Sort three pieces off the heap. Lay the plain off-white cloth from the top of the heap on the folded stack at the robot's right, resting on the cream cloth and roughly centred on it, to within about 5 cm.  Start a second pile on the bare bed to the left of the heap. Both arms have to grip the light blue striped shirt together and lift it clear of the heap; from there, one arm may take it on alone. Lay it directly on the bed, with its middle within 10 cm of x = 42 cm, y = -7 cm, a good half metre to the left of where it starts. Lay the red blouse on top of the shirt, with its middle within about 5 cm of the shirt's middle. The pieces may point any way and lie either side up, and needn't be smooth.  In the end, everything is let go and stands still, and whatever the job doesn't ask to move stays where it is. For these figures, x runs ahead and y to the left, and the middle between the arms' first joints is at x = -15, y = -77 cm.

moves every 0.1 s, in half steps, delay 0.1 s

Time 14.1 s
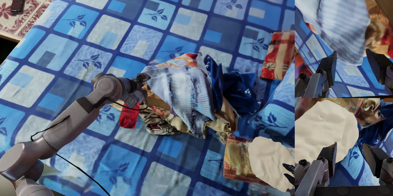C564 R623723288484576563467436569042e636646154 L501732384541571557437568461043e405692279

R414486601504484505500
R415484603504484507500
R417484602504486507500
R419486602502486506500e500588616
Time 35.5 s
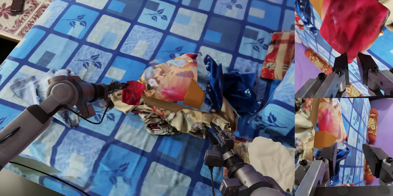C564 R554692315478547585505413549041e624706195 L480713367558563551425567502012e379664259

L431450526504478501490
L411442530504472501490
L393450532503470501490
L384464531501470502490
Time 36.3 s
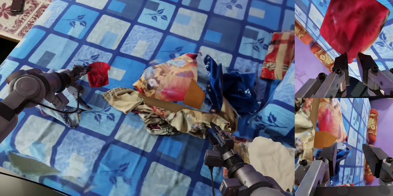C564 R554692315478547585505413549041e624706195 L442698378535562570430567475012e374643246

L366502529499468503490
L370502528498470501490
L366502529498470501490
L364500530498470501490e503480497
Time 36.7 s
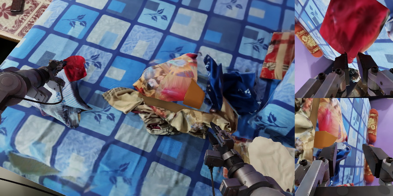C564 R554692315478547585505413549041e624706195 L416698384519563576437567460012e374637243

L365500527498468501490e503486503
L365496527499468503490
L367500526499468503490
L371502529500468500490
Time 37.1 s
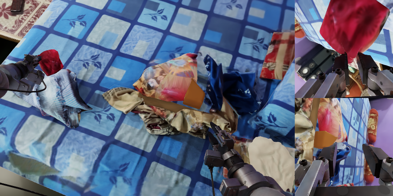C564 R554692315478547585505413549041e624706195 L390698389502564577447566447012e374636244

L391514529500476500490
L408520527500482500490
L443546518499490498490
L468562511
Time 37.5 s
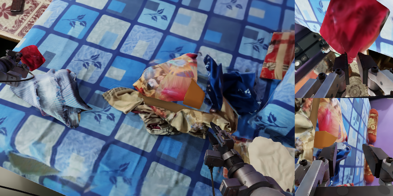C564 R554692315478547585505413549041e624706195 L370701395490563577456566439012e374642247

L506570487
L533566467
L553560457
L556560453
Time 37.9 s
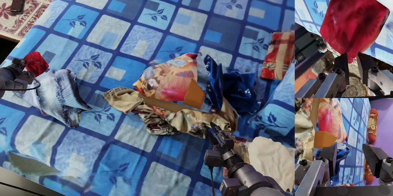C564 R554692315478547585505413549041e624706195 L372712392489563577458567439012e374642247

L557556455
L553552457
L552554459
L549556458
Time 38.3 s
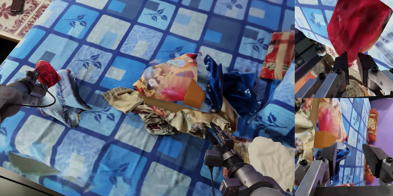C564 R554692315478547585505413549041e624706195 L383722385489563577458567439012e374637246

L543552464
L533546472
L525542479
L525542481
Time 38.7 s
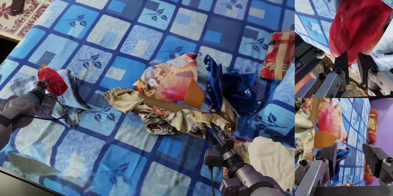C564 R554692315478547585505413549041e624706195 L390731379489563577457567439012e374637246

L521540482
L519542483
L513532487
L509530484494502500490
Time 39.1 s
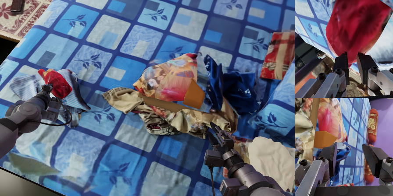C564 R554692315478547585505413549041e624706195 L393734378489561578457568440012e374639247

L509528482494502500490
L509528482493502498490
L509528482493502498490
L509528484493502498490
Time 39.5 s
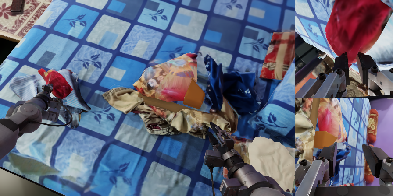C564 R554692315478547585505413549041e624706195 L393735378488561578457568441012e374640247

L507526483493502498490
L507526483493502498490
L505526484
L504524486
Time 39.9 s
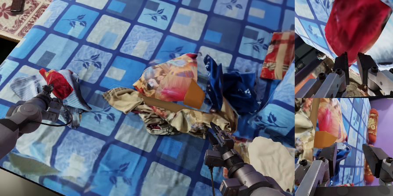C564 R554692315478547585505413549041e624706195 L394735378489562578457568440012e374640247

L504524486
L503524484
L504524486
L504524486496500499531
L504524486496500499531
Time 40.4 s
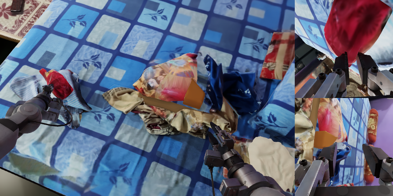C564 R554692315478547585505413549041e624706195 L394736377489562578457567440014e374640247

L504518488496500499525
L500500500500500500508
hold
L499496503
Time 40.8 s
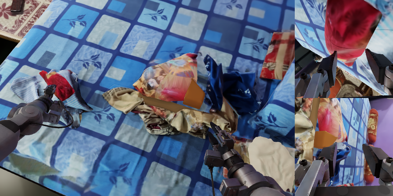C564 R554692315478547585505413549041e624706195 L394739375490564576457566438042e374640248

hold
hold
L501478485
L503456472
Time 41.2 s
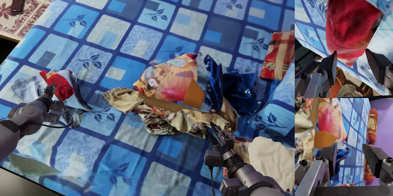C564 R554692315478547585505413549041e624706195 L394738375490564576457566439042e375638247

L498426452
L494410434
L476402430
L461406429
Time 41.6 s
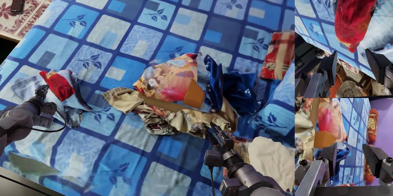C564 R554692315478547585505413549041e624706195 L393722365490563577457567439042e377621238

L450410433
L449414437
L462438452
L472456467
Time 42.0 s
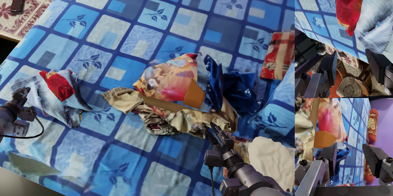C564 R554692315478547585505413549041e624706195 L383704352490564576457566439042e385603223

L490482482e516478486
L494494496e508488499
L501504497
hold
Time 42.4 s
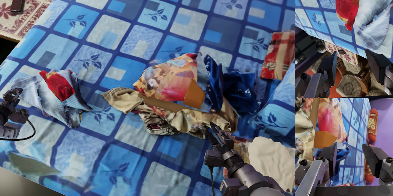C564 R554692315478547585505413549041e624706195 L381700349490564576457566439042e388598219

hold
hold
hold
hold
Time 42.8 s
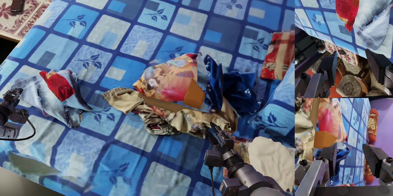C564 R554692315478547585505413549041e624706195 L381700349490564576457566439042e388598219

hold
hold
hold
hold
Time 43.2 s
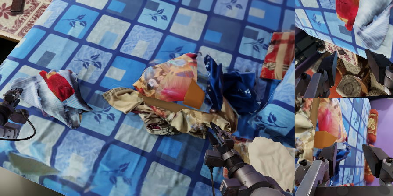C564 R554692315478547585505413549041e624706195 L381700349490564576457566439042e388598219

hold
hold
hold
hold
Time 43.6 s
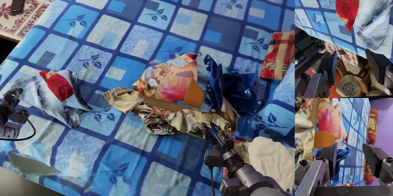C564 R554692315478547585505413549041e624706195 L381700349490564576457566439042e388598219

done
